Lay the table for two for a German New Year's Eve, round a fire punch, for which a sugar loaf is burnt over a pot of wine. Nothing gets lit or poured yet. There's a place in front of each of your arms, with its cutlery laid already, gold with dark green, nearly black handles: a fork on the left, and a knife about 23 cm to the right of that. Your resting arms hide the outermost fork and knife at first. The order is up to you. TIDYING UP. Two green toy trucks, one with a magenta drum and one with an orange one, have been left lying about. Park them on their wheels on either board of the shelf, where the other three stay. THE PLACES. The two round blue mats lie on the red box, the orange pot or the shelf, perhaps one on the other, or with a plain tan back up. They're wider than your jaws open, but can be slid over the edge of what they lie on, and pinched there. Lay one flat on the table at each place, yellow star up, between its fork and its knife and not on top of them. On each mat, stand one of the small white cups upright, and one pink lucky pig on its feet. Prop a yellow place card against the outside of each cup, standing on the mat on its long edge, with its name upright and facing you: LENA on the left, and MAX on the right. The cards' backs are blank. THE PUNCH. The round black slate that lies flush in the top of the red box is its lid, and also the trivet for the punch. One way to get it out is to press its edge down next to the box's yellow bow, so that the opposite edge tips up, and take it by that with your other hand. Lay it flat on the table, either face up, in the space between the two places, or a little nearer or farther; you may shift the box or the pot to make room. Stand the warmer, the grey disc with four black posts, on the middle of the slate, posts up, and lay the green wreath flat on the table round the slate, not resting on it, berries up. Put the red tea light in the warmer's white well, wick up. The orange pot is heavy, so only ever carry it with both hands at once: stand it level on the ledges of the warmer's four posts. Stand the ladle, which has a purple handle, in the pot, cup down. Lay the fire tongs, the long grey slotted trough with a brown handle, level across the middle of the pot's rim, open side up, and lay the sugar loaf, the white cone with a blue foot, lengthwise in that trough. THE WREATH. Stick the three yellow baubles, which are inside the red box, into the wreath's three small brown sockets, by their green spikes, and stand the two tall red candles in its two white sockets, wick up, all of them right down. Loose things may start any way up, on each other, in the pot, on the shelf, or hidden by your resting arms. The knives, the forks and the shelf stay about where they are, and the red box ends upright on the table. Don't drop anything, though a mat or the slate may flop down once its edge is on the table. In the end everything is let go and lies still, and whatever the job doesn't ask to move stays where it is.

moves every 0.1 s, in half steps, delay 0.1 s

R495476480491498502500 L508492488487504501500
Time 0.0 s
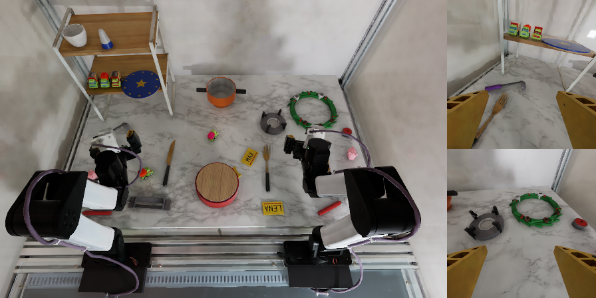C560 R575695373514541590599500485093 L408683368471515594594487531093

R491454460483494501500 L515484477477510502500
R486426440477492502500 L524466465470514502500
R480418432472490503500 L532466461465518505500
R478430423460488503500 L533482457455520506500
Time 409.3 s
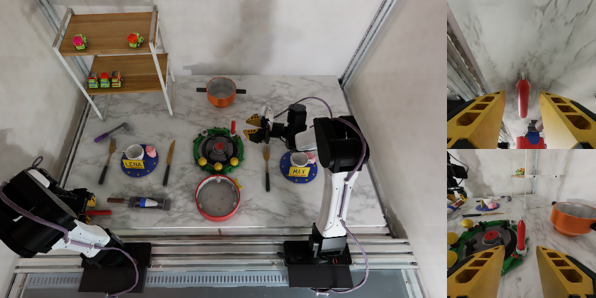C560 R520696387405518526526501596043 L390715308517598500499500600040

L500500500500500500488
L500498500500500500488
L498498499500500500488
L498498499500500500488
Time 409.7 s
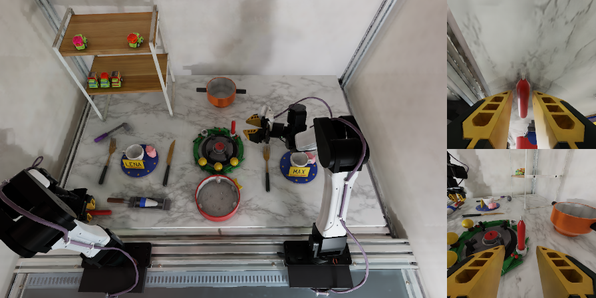C560 R520696387405518526526501596043 L390715308518598500499500600021

L498498499500500500488
L498498499500500500490
L498498499500500500491
L498498499500500500495
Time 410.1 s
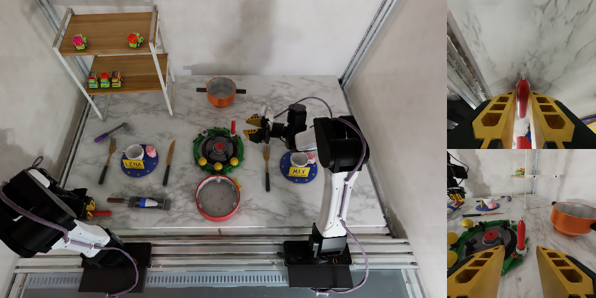C560 R520696387405518526526501596043 L390715308518598500499500600015

L499498502500500500495
L500498500500500500495
L502498499498500499504
L500472500500500500500
L498446501501500502500
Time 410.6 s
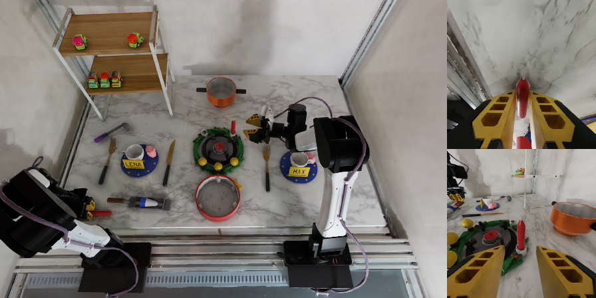C560 R520696387405518526526501596043 L390715308518598500499500600015

L500450500
L503462497500500500500
L511482491
L511488491495500495500
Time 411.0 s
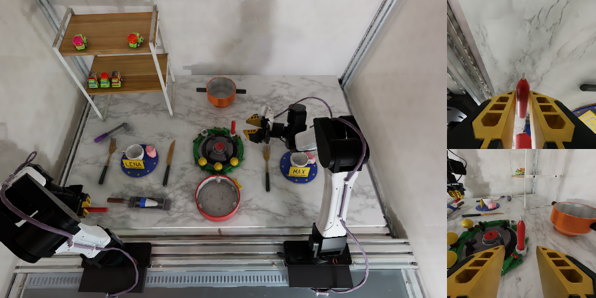C560 R520696387405518526526501596043 L389710309516599501499499600015

L508490494
L505490495
L505492497
L503494497
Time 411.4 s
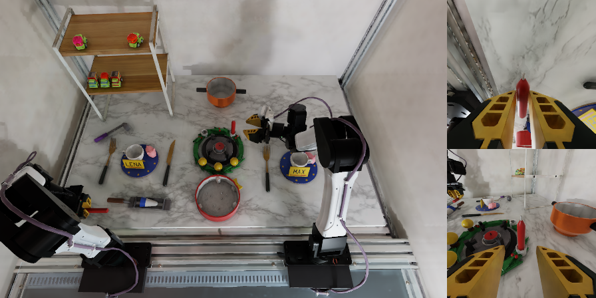C560 R520696387405518526526501596043 L390709308518598500499501600015

L500496500
hold
hold
hold
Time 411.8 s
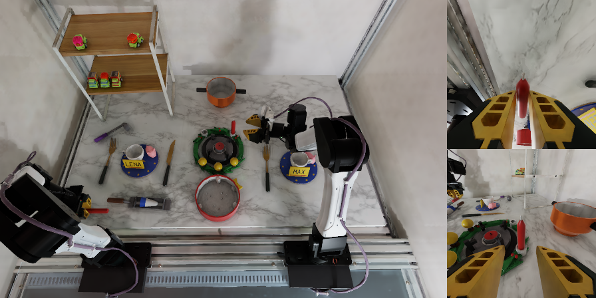C560 R520696387405518526526501596043 L390709308518598499499501600015

R517492492493512496500 L522474519513512506500
R533484485485524494500 L545450538523524508500
R548478470479532492500 L577426566540544513500
R554460465480534490500 L598420578546556513500
R558456463480538488500 L610422589552564515500
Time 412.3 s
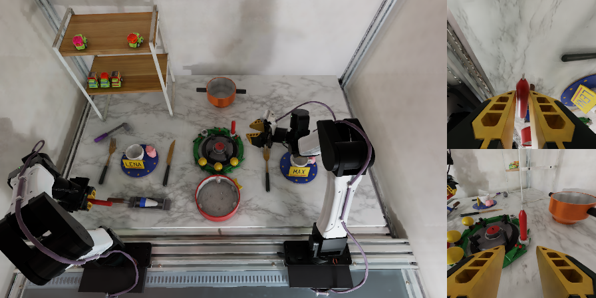C560 R525696382410524535538508592043 L399698318510598515521484596015

R561466453474542488500 L611426598556568514500
R574476436463550485500 L609426612564570516500
R586478425457558484500 L606420632572574518500
R597474415454562481500 L607416649584578520500
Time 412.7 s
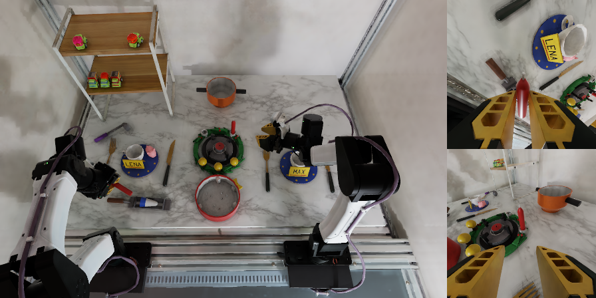C560 R534691375419533549555513582043 L417689327513594531555467576015

R601476408452566480500 L612414663594582520500
R610484398446572478500 L619418667602588521500
R618494384438576476500 L627422667607592520500
R626498372434582475500 L633442661607594520500
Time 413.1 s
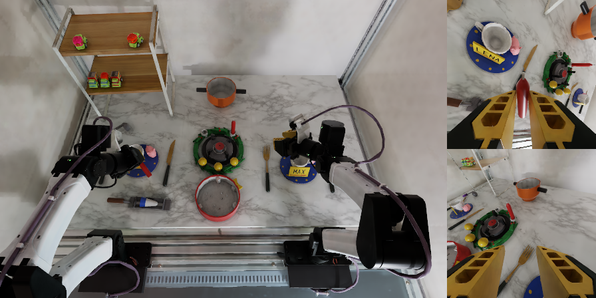C560 R549680364442548566580516558043 L435679345526580554582452530015

R631498362432584475500 L638454651607594518500
R630484364437584474500 L641460646612596515500
R632470365444584471500 L645458641618596511500
R617472373449576473500 L635462626615588506500
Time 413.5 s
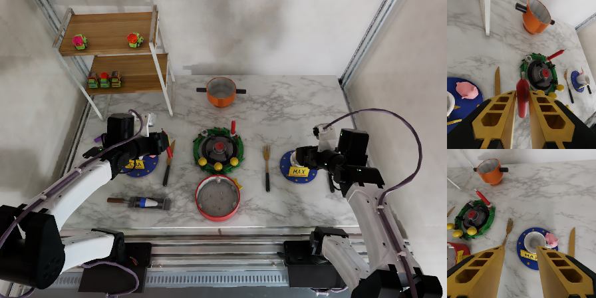C560 R568675348477569569597515517043 L455681365550561562586456474015

R604476382455568477500 L625458610610582500500
R576484407466550482500 L602442594601566495500
R554486428477536487500 L585430582593554493500
R529488450486520490500 L570436561581544494500
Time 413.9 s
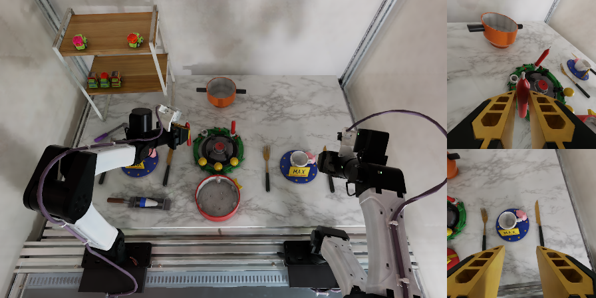C560 R583671335506583556598504483043 L472686380573540555567474431015

R516486465493512494500 L563452549571538493500
R509484476499508496500 L555476541562534495500
R507482481501506496500 L550494537555530495500
R506482485503504497500 L536506527545522496500
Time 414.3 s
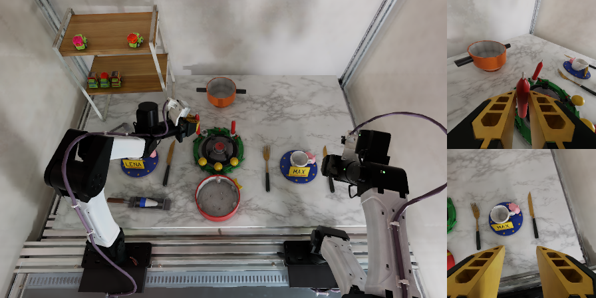C560 R584671332509585552598502480043 L479685386581529551556486419015

R504480487505504497500 L524510517538514496500
R503484488 L516510509532510497500
R502490492 L515508506528508496500
R501498496 L513502504526506497500
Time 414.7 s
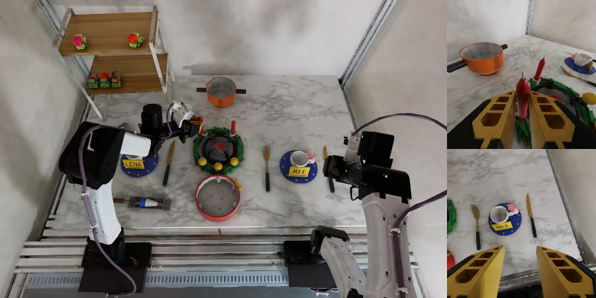C560 R585669331511584554598501478043 L481690388584526548552491415015

L512496503524506496500
L510490501524506496500
L510492503522506496500
L508494500520506497500
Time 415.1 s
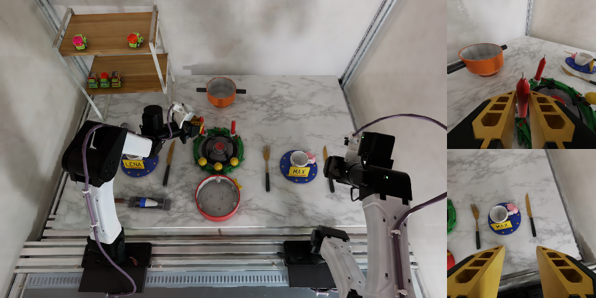C560 R585669330511584554598501478043 L482690389584524548551493414015

L508496500520504497500
L508492502517504499500
L506486502518502497500
L504482501515502498500
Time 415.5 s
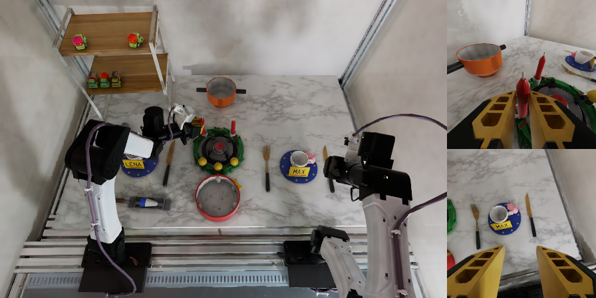C560 R585669330511584554598501478043 L482691389585522548550496413015

L501484502511500497500
L500492500507500498500
hold
L499504498
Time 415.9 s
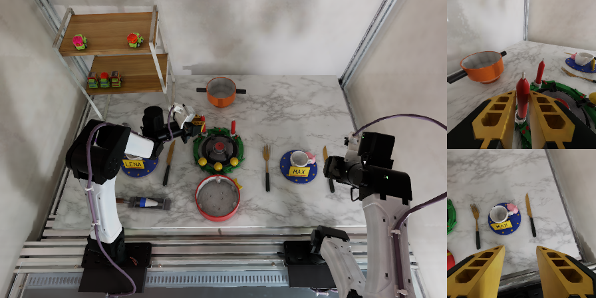C560 R585669330511584554598501478043 L483688389586518548549501413015

L499506498
L499506498
L498504499
L500504500
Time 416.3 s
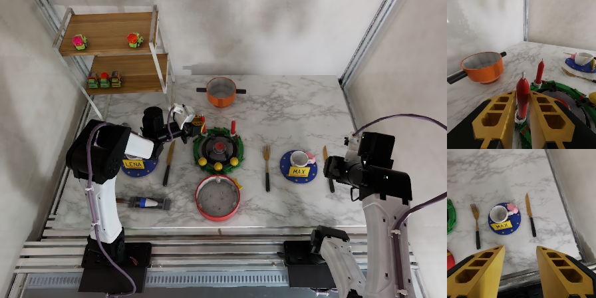C560 R585669330511584554598501478043 L483689389586518548549500413015

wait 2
L500506506
L501510511500500500500
L501512513
L500506515
L500490515507500498500
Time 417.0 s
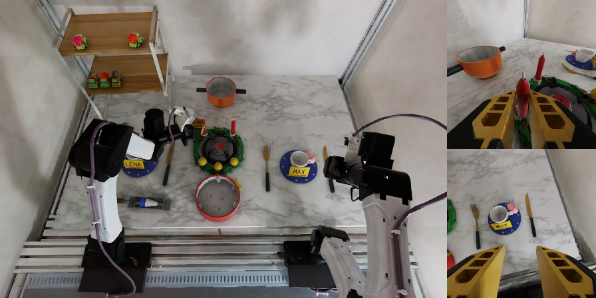C560 R585669330511584554598501478043 L483693389586520548549498413015

L500486515
L500486515
L500486515
L498486514
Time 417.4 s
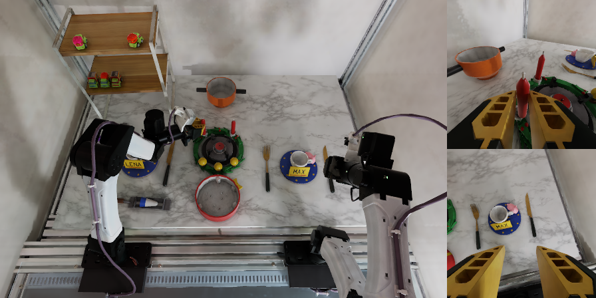C560 R585669330511584554598501478043 L483693389586519548549499413015

L500486515
L498486514
L499488510
L498492506
L499496502
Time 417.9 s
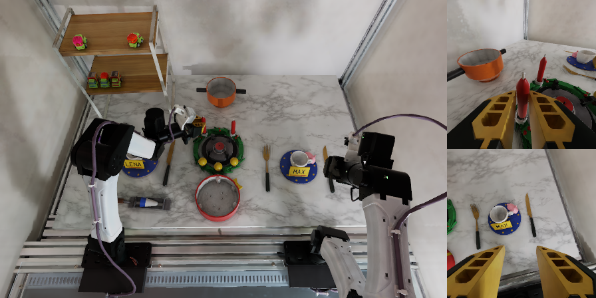C560 R585669330511584554598501478043 L483692390586518548549500413015

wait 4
L499502502
L497508503500500500500
L497510503
L498512501
L496510501
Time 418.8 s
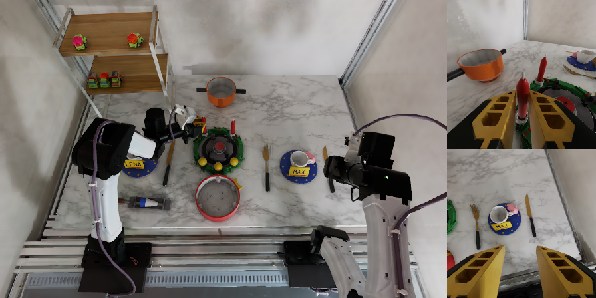C560 R585669330511584554598501478043 L483692390586518548549500413015

L496510501
L496508501
L496506501
L496504501
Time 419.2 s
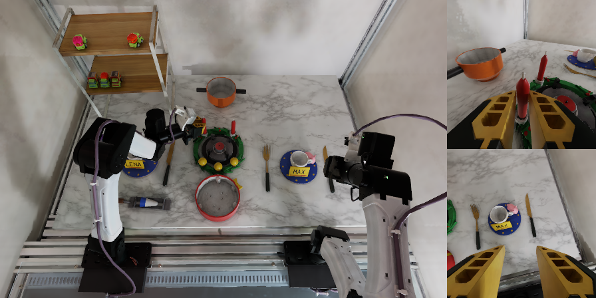C560 R585669330511584554598501478043 L483693390586518548548500412015

L496504501
L496504501
L496504501
L496504501
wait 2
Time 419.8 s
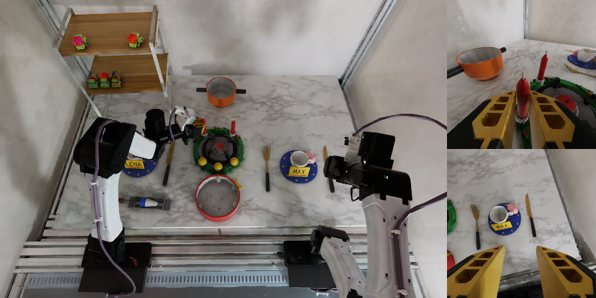C560 R585669330511584554598501478043 L483694390586518548548500413015

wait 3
L500508500
L501514498
L500520500
L500520500
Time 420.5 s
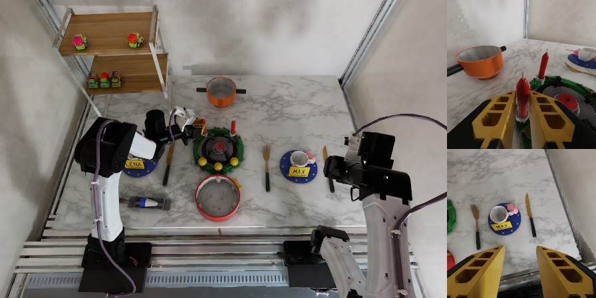C560 R585669330511583554598501478043 L483695390586518548549500413015

L500512500
hold
hold
hold
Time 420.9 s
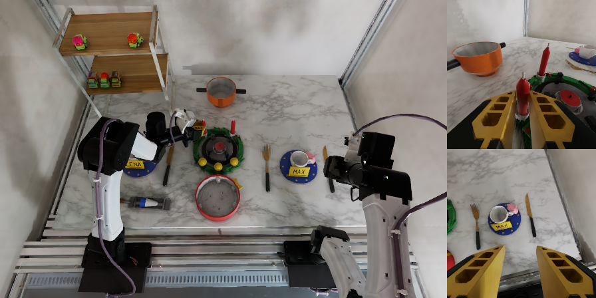C560 R585669330511583554598501478043 L483698390586519548549499413015

hold
hold
hold
hold
R482512532504510507500 L500500500500500500529
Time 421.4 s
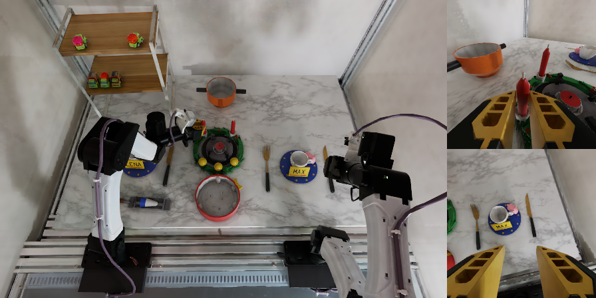C560 R585669330511583554598501478043 L483697390586518548549500413015

R466524567508520517500 L501500498500500500529
R441532604513532527500 L485484496504498499518
R431534624517542536500 L467468493506498500500
R426526635521550541500 L459472484
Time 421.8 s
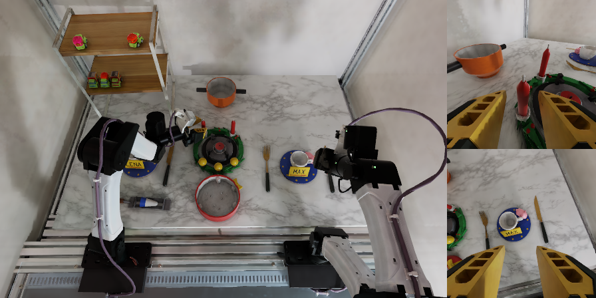C560 R577672340506584555596510473043 L482697391586518548549500413043

R425516641525554544500 L462474474
R425510645526556547500 L471472465506502502500
R422502650526554549500 L475472457505504504500
R420488658527552551500 L479472457507502504500
